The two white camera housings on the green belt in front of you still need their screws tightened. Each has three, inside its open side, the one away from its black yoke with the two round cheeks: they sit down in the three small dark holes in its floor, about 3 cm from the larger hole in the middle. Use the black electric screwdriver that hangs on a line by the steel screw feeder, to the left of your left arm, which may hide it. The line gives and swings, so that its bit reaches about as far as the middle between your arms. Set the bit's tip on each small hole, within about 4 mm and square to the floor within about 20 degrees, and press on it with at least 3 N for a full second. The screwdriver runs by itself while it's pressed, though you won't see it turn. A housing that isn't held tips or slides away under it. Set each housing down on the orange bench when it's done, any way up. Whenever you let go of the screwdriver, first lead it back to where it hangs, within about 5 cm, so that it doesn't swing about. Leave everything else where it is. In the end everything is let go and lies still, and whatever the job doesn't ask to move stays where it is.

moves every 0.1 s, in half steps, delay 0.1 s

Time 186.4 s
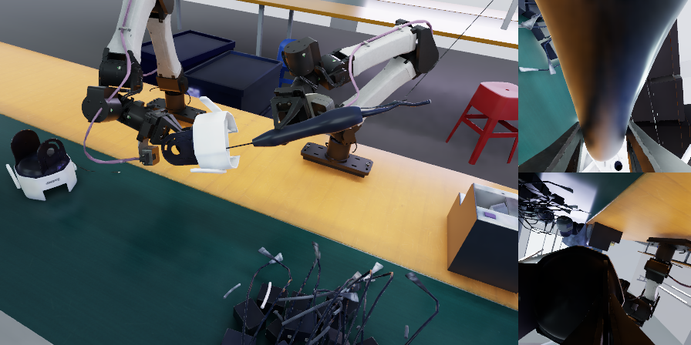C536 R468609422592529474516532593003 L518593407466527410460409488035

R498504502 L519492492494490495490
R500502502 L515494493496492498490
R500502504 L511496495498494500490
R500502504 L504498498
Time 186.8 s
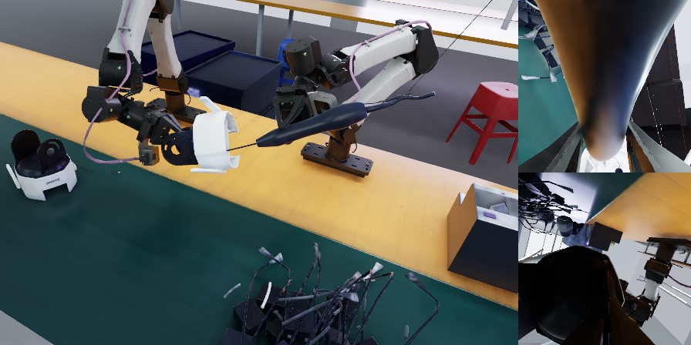C536 R468609422592529474516532593003 L520592406470526408458410488035

R500502504
R500502504
R500502502
R500502502
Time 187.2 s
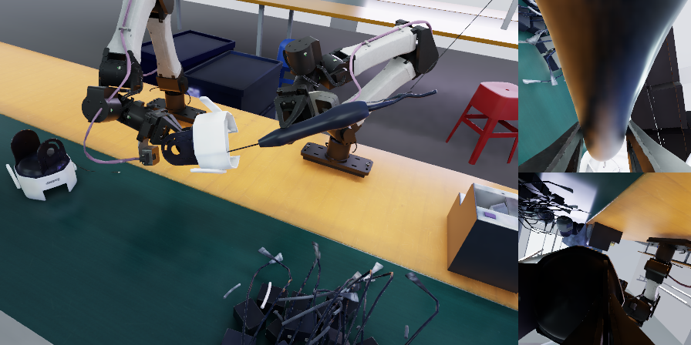C536 R468609422592529474516532593003 L521592406472525407458410488035

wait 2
L494504499
L490506499
L488506499
L484506500
L478504502
L474502504499504506490
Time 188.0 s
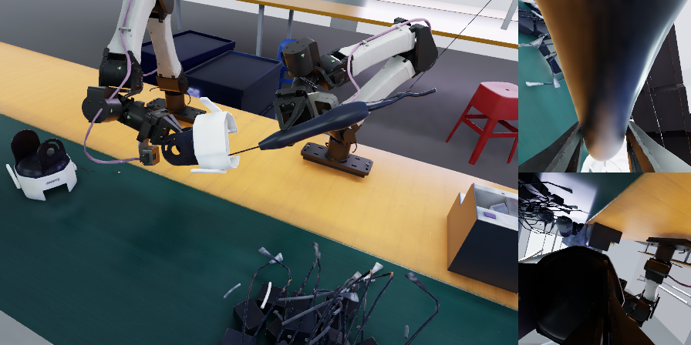C536 R468609423592529474516532593003 L521593405474526407457411487035

L475500506499506506490
L479498506499506506490
L483498506499506506490
L483500506501506506490
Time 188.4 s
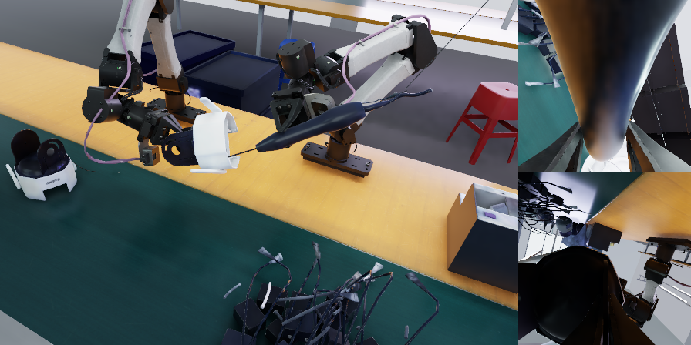C536 R468609423592529474516532593003 L520593405475526406456411487035

L483500506501508506490
L485500507501506506490
L485500507501506506490
L487502505502506504490
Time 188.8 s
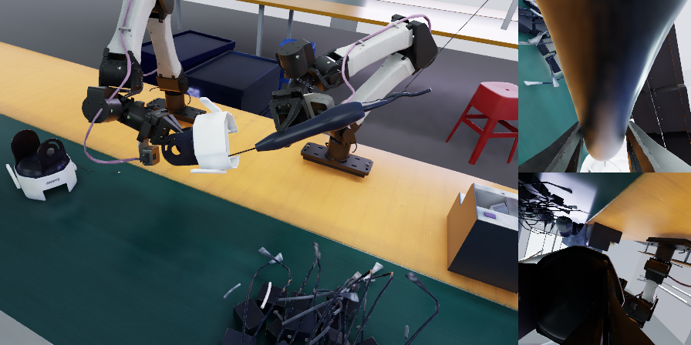C536 R468609423592529474516532593003 L519593405475525407457411488035

L492500503502504504490
L494502501
L494504501
L494502501
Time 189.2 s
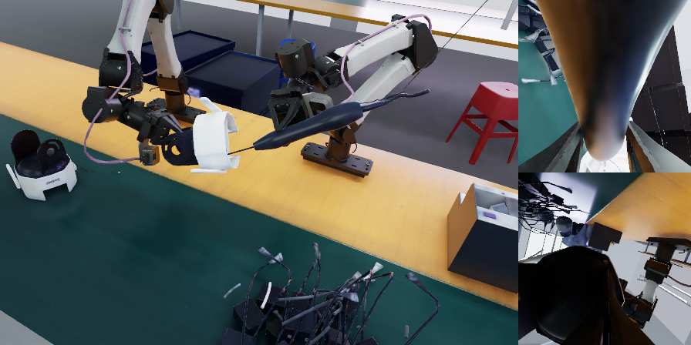C536 R468609423592529474516532593003 L518593405474525407457410488035

L496502502
L496504502
L498502502
hold
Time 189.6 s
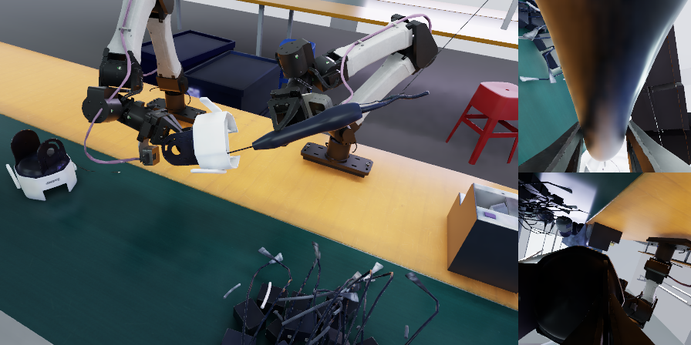C536 R468609423592529474516532593003 L518593405473525407458410488035

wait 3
L496506504
L491510507
L491510507
L493508505
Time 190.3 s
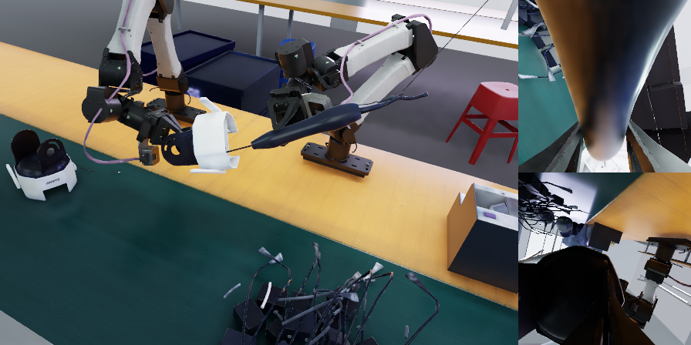C536 R468609423592529474517532593003 L517593406472525407459410488035

R504500500 L498506502
L500506502
L502506502
L502506500
L502506502
L502506502
L502506500
L502506500
L496508502
L490508503
L486510505
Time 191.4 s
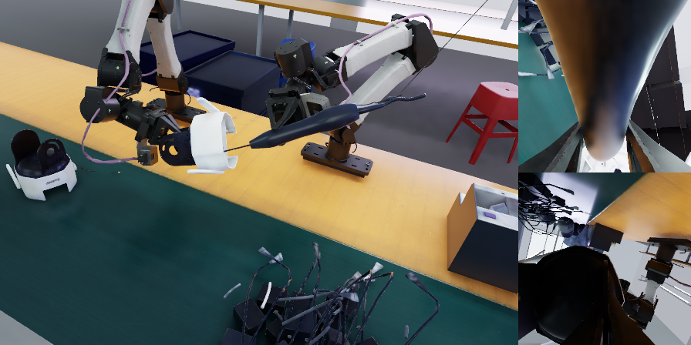C536 R467609422592529473517531593003 L516593406472525407459409488035

L481510506
R504496502 L479508506
R506494503 L477506508
R508492503 L479502506
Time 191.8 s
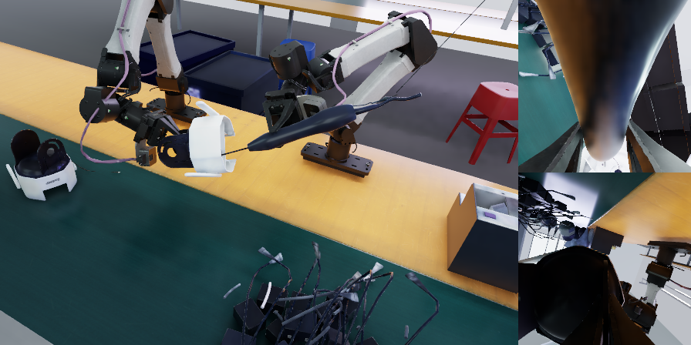C536 R466610422591531472518531593003 L515595406474525407459410488035

R510490503498496496498 L481500506
R510488503496496496498 L481498506500506500490
R510488503497496494498 L483496506500506500490
R510488503497496494498 L483496506500506500490
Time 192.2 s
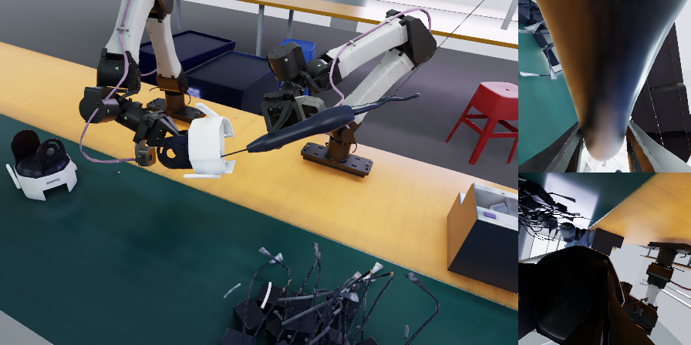C536 R466611422590532472518531593003 L515595406475525406458410487035

R512488503497496494498 L483496508500508500490
R510488503496496496498 L483496508500508500490
R510486503496496496498 L483496506500508500490
R510486503496496496498 L481498506500508500490
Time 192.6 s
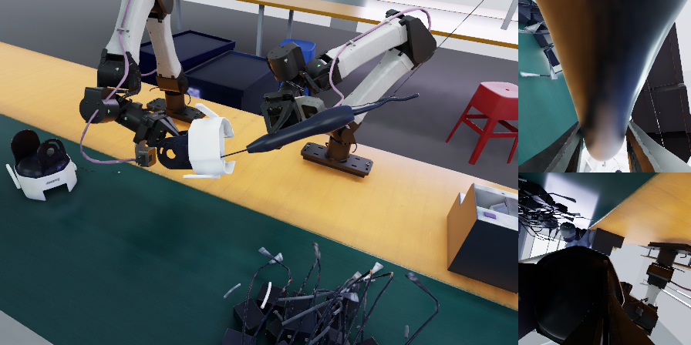C536 R466611422590532471519531593003 L515595406476525406458410487035

R510486503496496496498 L481498508500508500490
R508488503496496496498 L481498508500508500490
R508488503496496496498 L481498508500508500490
R508488503496496496498 L481498508500508500490
R510488503496496496498 L483498508500508500490
R510488503496496496498 L483496508500508500490
R508488503496496496498 L483498508500508500490
R508488503496496496498 L481500508500508500490
R508488503496496496498 L481500508500508498490
R508488503496496496498 L481500506500508500490
R508488503496496496498 L481498508500508500490
R510488503496496496498 L481498508500508500490
R508488503496496496498 L483498508500508500490
R508488503496496496498 L483496508500508500490
R510488503496496496498 L481500506500508500490
R508488503496496496498 L481506506500508500490
R508488503496496496498 L482508504500508500490
R508488503496496496498 L482510504500508500490
R510488505498496496498 L482508504500508500490
R510488505498496496498 L482508504502508500490
